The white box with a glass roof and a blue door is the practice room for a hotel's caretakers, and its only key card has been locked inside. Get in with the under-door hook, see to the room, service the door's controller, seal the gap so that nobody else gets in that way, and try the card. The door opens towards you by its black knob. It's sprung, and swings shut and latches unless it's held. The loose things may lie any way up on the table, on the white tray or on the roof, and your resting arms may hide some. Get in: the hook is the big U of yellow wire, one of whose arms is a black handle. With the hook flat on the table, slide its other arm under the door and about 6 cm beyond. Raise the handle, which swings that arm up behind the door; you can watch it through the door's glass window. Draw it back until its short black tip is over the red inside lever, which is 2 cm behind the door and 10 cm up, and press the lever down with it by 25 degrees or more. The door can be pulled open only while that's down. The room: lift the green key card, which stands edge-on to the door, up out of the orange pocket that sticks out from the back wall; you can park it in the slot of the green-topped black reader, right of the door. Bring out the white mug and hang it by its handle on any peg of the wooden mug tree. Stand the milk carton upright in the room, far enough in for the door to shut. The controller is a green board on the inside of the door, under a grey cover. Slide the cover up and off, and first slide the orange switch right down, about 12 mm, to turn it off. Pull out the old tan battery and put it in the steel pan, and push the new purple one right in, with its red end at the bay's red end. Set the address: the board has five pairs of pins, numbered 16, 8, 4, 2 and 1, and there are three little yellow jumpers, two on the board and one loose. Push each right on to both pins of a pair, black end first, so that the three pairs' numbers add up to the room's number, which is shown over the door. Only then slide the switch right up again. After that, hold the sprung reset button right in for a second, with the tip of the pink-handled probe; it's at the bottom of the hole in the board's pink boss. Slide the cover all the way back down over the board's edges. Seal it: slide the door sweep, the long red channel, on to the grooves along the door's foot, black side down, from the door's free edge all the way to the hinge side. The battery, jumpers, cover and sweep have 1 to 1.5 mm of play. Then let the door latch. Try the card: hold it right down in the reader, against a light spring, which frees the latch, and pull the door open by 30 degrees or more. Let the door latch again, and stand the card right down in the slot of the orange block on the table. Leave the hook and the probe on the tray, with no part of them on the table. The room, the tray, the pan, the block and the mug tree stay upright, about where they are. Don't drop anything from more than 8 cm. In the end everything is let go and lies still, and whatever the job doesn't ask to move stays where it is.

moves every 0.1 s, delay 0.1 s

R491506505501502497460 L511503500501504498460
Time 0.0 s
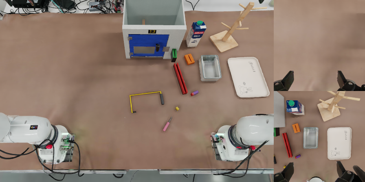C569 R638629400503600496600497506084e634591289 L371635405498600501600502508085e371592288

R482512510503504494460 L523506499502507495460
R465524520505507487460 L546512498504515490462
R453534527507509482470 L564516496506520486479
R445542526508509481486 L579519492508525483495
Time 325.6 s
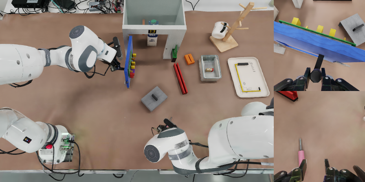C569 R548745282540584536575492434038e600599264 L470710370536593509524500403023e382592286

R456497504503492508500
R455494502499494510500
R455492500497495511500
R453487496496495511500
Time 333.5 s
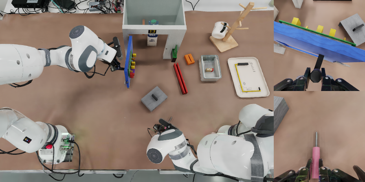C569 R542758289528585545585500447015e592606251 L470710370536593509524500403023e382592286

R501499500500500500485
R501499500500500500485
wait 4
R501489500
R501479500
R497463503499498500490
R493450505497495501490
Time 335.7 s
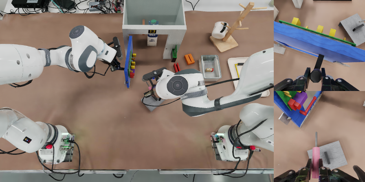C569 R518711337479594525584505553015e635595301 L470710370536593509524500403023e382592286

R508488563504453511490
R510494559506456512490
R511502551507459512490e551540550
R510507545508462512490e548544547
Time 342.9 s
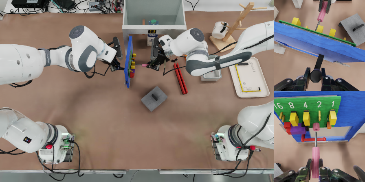C569 R513716375446584505509500600015e654625339 L470710370536593509524500403023e382592286

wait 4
R499500500
R498500500
R497500500
R496500500
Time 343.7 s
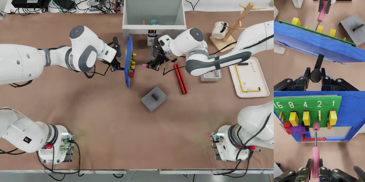C569 R513716376446584504509500600015e654625339 L470710370536593509524500403023e382592286

R496500500
R496500500
R496500500
R496500500
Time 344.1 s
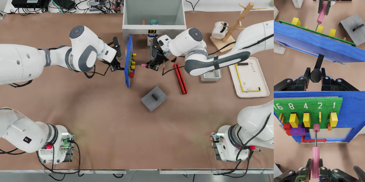C569 R512716376446584504508500600015e653625340 L470710370536593509524500403023e382592286

R497500500
R497499500
R496499500
R495499500
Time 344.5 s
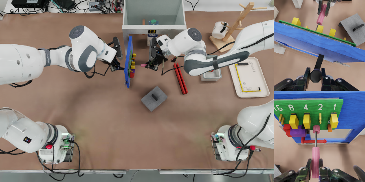C569 R511716376446584504508500600015e652625340 L470710370536593509524500403023e382592286

R495500500
R494500500
R494500499
R494500499
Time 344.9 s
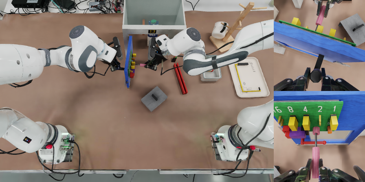C569 R510716376446584505508500600015e651626340 L470710370536593509524500403023e382592286

R494500499
R494500499
R494500499
R493499499
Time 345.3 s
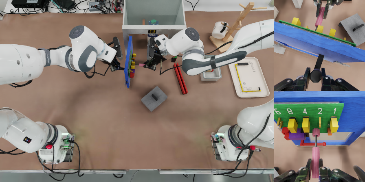C569 R509717376446584505507499600015e650626341 L470710370536593509524500403023e382592286

R493499498
R493499498
R494499498
R495499498
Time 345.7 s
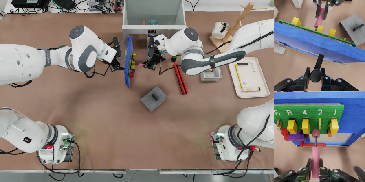C569 R508717376446584505507499600015e649626341 L470710370536593509524500403023e382592286

R495499498
R495499498
R495499498
R495499499
R495499499
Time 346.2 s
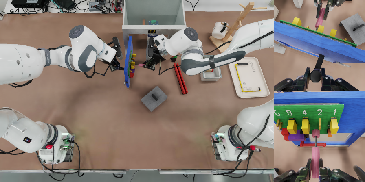C569 R508717376446584505508500600015e649626341 L470710371536593509524500403023e382592286

R496499499e495497499 L501499499
R496499499 L501499499
R496499499 L501499498
R496499500 L501499498
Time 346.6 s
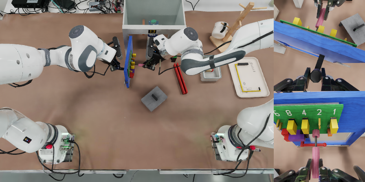C569 R508717376446584504509501600015e649626341 L470710371536593509524500403023e382592286

R496499500 L502499498
R496499500 L501499498
R496499500 L501499498
R496499500 L502499498
R496499500 L502499498
R496499500 L501499498
R496499500 L501499498
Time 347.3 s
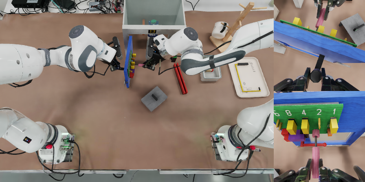C569 R508717376446584504509501600015e649626341 L470710371536593509524500403023e382592286

R496499500 L501499498
R496499500 L502499498
R496498500 L501499498
R496498500 L501499498
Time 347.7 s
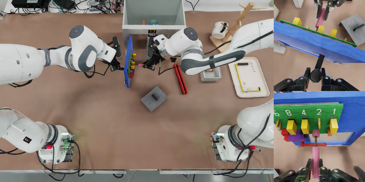C569 R508717376446584504509501600015e649626341 L470710371536593509524500403023e382592286

R496498500 L502499498
R496498500 L502499498
R496498500 L502499498
R496498500 L502499498
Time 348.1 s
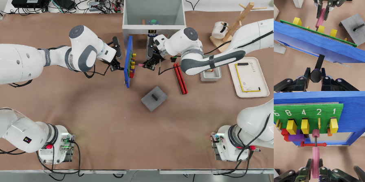C569 R508717376446584504509501600015e649626341 L470710371536593509524500403023e382592286

R496498500 L502499498
R501498499501500500490 L501499498
R506498498 L502499498
R511498498 L502499498
R516498497 L501499498
R522498497501501500490 L501499498
R527498496 L501499499
R536498495
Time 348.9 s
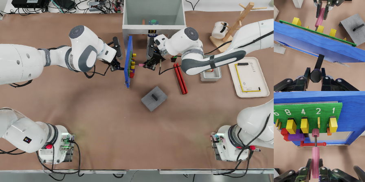C569 R509717376446584504510501600015e650626341 L470710370536593509524500403023e382592286

R543498494
R553500496501500498490
R560502497500500497490
R573506501497500495490
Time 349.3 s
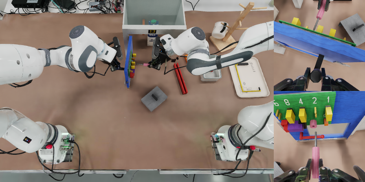C569 R519717377447584504512502599015e659625337 L470710370536593509524500403023e382592286

R584510504494501492490e553493468
R593512507492501491490e556496465
R596512508491501492490
R596512506490501492490
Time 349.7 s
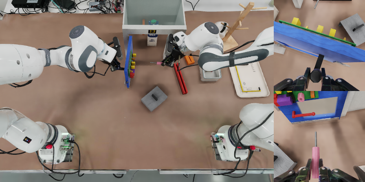C569 R540720382454589500515507599015e670624331 L470710370536593509524500403023e382592286

R595511504490501493490
R592510501490501495490e545502460
R591509499491502496490e540499457
R592509497492504497490
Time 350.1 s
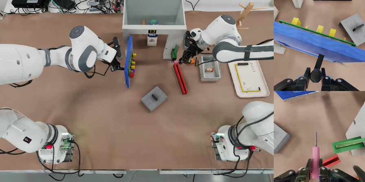C569 R568725387461592492519516597015e683626322 L470710370536593509524500403023e382592286

R593508495494505498490
R592507491495506499490
R592507487495506501490e531497442
R591506483496507503490e529497437
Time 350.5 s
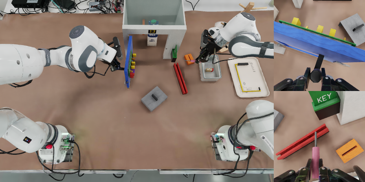C569 R596728390463592488526522594015e693627310 L470710370536593509524500403023e382592286

R591506482497508504490
R591508480500509504490
R590509479501510504490
R588511477503510504490e514501431
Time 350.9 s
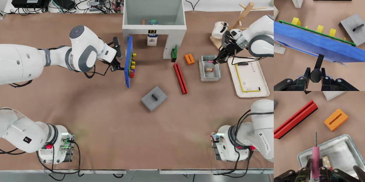C569 R625730388460591490535525590015e701627294 L470710370536593509524500403023e382592286

R586512476505511504490e510501432
R584512476508511504490
R581512477510512503490
R577513478513513502490
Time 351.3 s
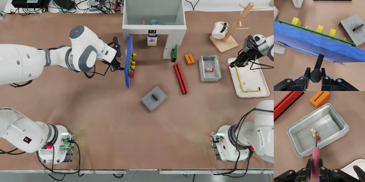C569 R653734384457590498545524586015e705629276 L470710370536593509524500403023e382592286

R574514479515513501490
R570514479516512500490e494508440
R567514480516511499490e493510444
R564514481516511499490
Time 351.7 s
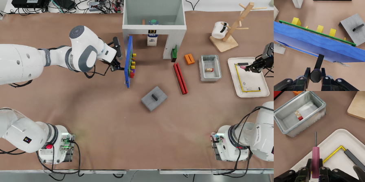C569 R678737380455588515557515581015e705632259 L470710370536593509524500403023e382592286

R562514482516511498490
R547516486513508498490
R533517489510505498490e499516475
R518517495507502498490e502513488
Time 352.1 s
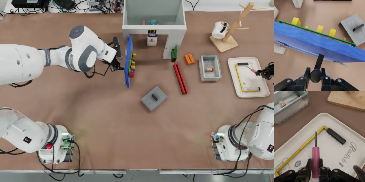C569 R697743374458585532567505574015e704636248 L470710370536593509524500403023e382592286

R509517498505501497490
R505515499503500496490
R503513499503499496490
R502508498502499496490
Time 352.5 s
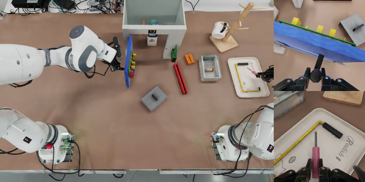C569 R699748374458584535568503573015e705639247 L470710370536593509524500403023e382592286

R503504498502499496490
R503501497502499497490
R504500497502499497490
R504500497502499497490
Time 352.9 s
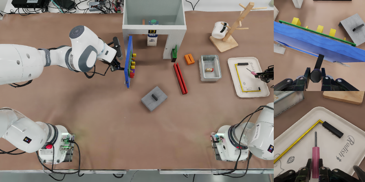C569 R699749375458584535568503573015e706640248 L470710370536593509524500403023e382592286

R503500497502499497490
R502500496502499497490
R502500496502499497490
R502500496502499497490
R502500496502499497490
R502500496502499497490
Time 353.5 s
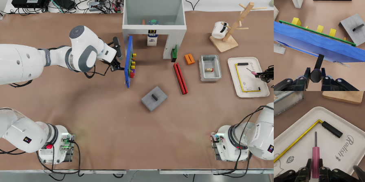C569 R699749375458584535568503573015e706640248 L470710370536593509524500403023e382592286

R501500496502499497490
R500499496
R498499496
R497498496
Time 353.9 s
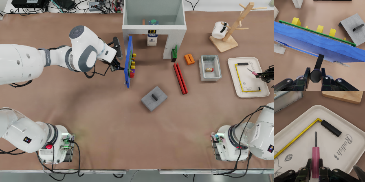C569 R700750375460584536568501574015e706640247 L470710370536593509524500403023e382592286

R497498496
R497498496
R497506496
R497513496500500499490
R496517496499500499490
R495518498
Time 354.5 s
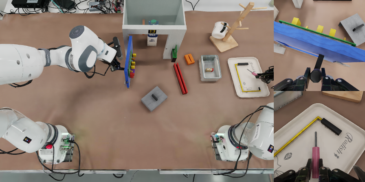C569 R701751374461585536568500574015e706640247 L470710370536593509524500403023e382592286

R495514501
R496510502
R498507502
R500506502
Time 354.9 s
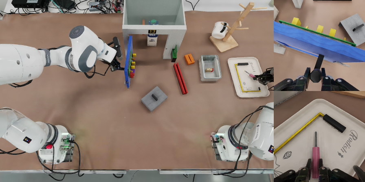C569 R700756373461585536567500574015e707641249 L470710370536593509524500403023e382592286

R501506502
R501507502
R501506502
R501504503
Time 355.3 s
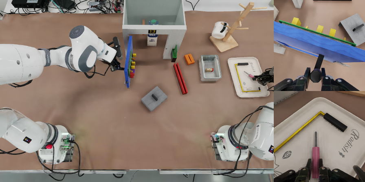C569 R699757373461585535567500574015e707642249 L470710370536593509524500403023e382592286

R502503503499500499519e501497507
R502502503499500499519
R503502503499500499519
R503502502499501499510
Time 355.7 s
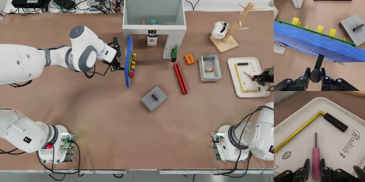C569 R699757373460585536567500574029e707642249 L470710370536593509524500403023e382592286

R504502501
R504502501
R503502501
R503501501
